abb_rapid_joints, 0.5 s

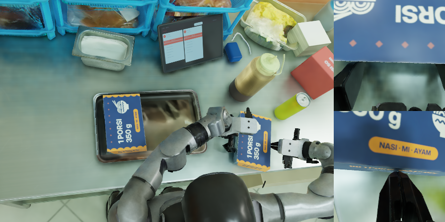R joints -25 -103 65 39 55 -56 60, 199 -351 38, 34 40 -85, 94 -14 31, 0. L joints -94 -23 -51 66 -19 34 -55, 230 -231 17, -18 -62 -76, -97 25 3, 81. Camera -3 194 849, 36 -23 -91, -7 -97 22
T_ROB_R: MoveAbsJ [-24.6,-102.7,64.8,39.4,55.3,-56.3,60.3], vmax, fine, tool0;
T_ROB_R: g_MoveTo 0.0;
T_ROB_L: MoveAbsJ [-94.2,-22.6,-51.3,65.7,-19.4,34.1,-55.4], vmax, fine, tool0;
T_ROB_L: g_MoveTo 80.6;

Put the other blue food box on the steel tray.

T_ROB_R: MoveAbsJ [-26.8,-108.0,62.8,33.6,62.3,-56.8,66.3], vmax, fine, tool0;
T_ROB_L: MoveAbsJ [-101.2,-22.6,-46.5,61.5,-21.6,38.3,-58.1], vmax, fine, tool0;
T_ROB_L: g_MoveTo 81.0;
